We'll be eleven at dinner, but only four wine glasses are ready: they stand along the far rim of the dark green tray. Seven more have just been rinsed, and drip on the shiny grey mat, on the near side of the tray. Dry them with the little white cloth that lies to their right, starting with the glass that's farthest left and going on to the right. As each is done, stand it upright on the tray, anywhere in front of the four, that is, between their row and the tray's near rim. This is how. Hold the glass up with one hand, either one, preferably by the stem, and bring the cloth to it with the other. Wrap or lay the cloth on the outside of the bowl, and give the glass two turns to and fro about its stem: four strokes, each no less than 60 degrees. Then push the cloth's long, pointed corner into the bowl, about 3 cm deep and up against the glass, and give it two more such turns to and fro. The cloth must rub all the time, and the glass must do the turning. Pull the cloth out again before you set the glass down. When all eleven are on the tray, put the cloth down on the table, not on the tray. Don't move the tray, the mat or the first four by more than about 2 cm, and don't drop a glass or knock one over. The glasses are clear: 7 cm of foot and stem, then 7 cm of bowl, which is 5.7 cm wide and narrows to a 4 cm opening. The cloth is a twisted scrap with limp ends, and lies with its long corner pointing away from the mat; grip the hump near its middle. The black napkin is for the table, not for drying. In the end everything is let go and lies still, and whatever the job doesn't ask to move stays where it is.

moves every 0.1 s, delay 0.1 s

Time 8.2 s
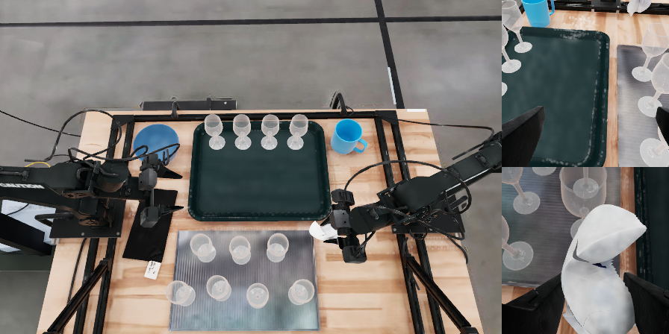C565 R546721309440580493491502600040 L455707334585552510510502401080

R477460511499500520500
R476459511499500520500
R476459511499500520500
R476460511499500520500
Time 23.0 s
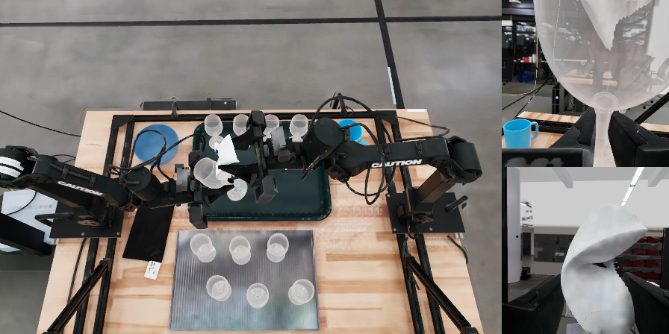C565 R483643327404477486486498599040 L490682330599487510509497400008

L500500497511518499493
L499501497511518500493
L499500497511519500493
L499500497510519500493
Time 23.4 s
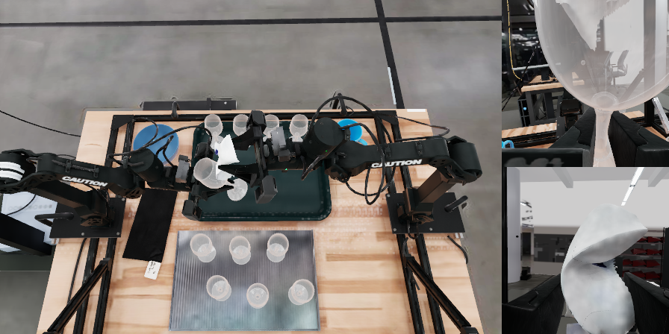C565 R483643327404477486486498599040 L490681329598487483484511402008

L500501497511519500493
L499500497511518500493
L499500497511518500493
L499501497511518500493
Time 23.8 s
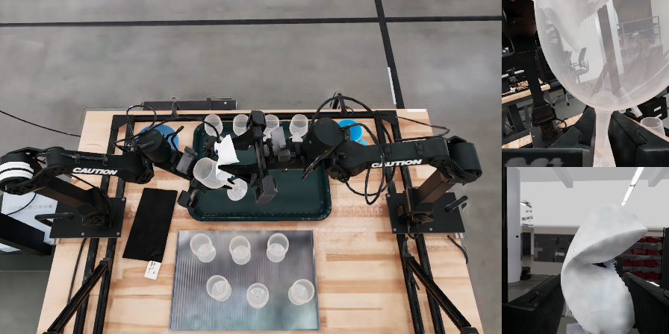C565 R483643327404477486486498599040 L490681328588493453456525414008

L500500500502504500493
L500500502493489500493
L501500503489481500493
L501499503489481500493
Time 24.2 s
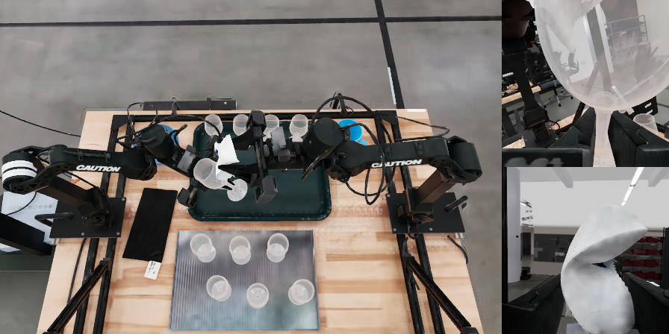C565 R483643327404477486486498599040 L490682327588493453456525414008

L500500502489482500493
L500500503489482500493
L500499503489482500493
L500500503489481500493
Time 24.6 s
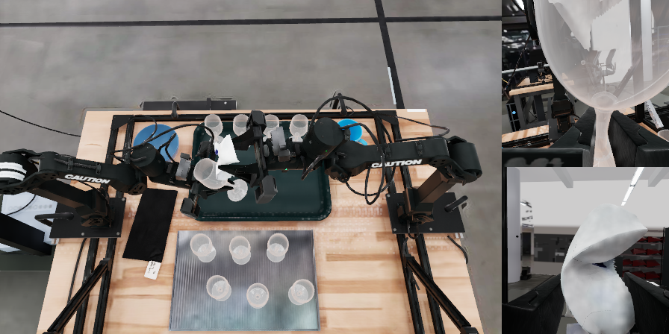C565 R483643327404477486486498599040 L490681328597488478479513403008

L499500503489481500493
L499501503489481501493
L499500504489482500493
L499500504489481500493
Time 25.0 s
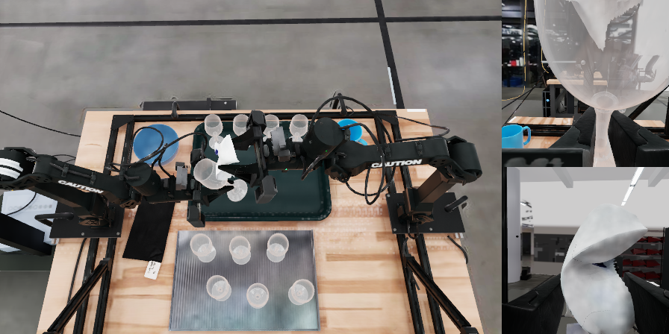C565 R483643327404477486486498599040 L490682329599487505505499400008

L500500503489481500493
L499500503489481500493
L499501503489482500493
L498501503489482500493
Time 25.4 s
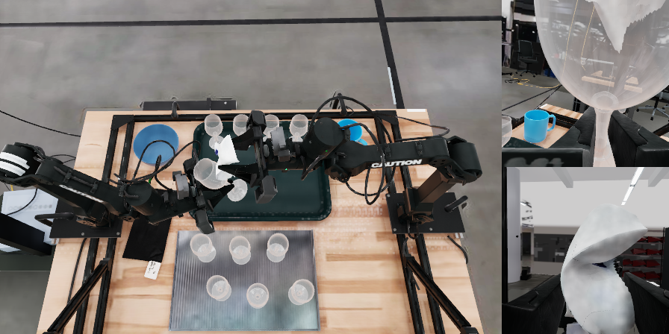C565 R483643327404477486486498599040 L489682330594489533531485406008

L498500502489481501493
L498500503489481501493
L499500502494489500493
L500501501498496500493
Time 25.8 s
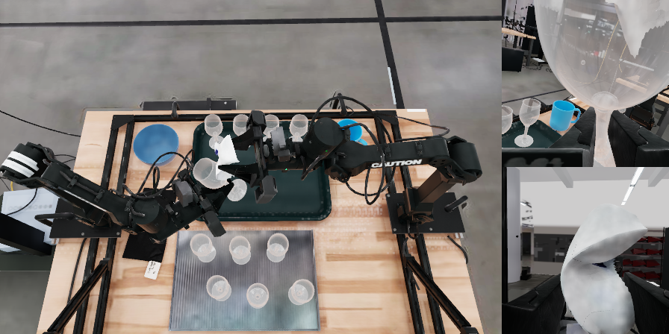C565 R483643327404477486486498599040 L488682331583496556553473419008

L500500500
hold
hold
hold
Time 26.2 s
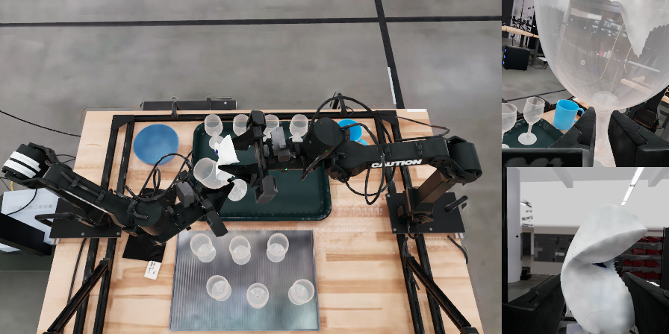C565 R483643327404477486486498599040 L488682331582496557554473420008

L500500499504508499493
L501500498509515499493
L501500498511519500493
L501500498511519500493
L501501497511518500493
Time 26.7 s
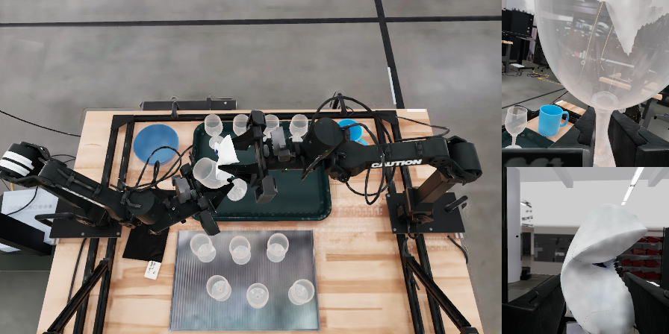C565 R483643327404477486486498599040 L489682331591491539537481409008

L501500497511518500493
L501500497511518500493
L501500496511519500493
L500500496511519500493
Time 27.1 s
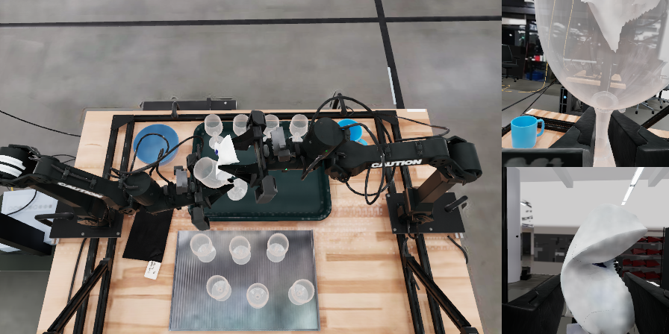C565 R483643327404477486486498599040 L490681330598487514513494401008

L500500496511519500493
L500501497511519500493
L500501497511519500493
L500501497511519500493
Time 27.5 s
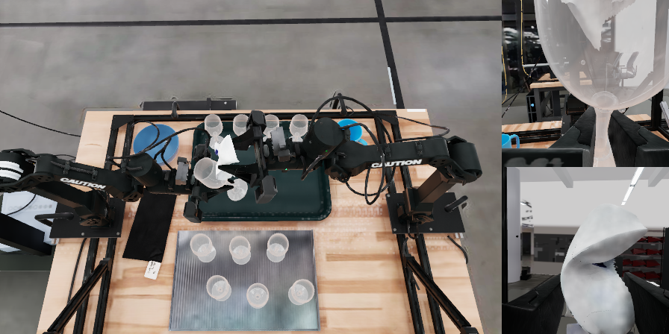C565 R483643327404477486486498599040 L490681329598487486487509401008

L500500497511519500493
L499500497511518500493
L499501497511518500493
L499501497511518500493
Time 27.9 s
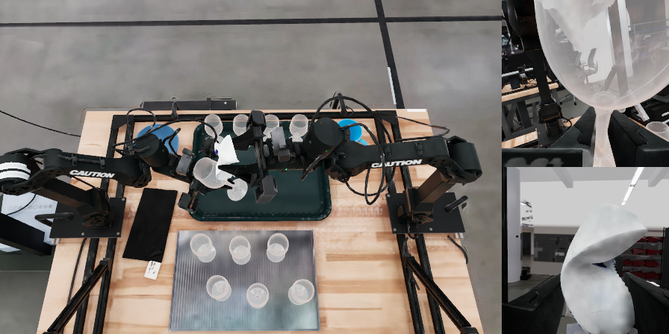C565 R483643327404477486486498599040 L490681328591491459462522410008

L499501498511518500493
L500501499502504500493
L501500502494489500493
L501500503489482501493
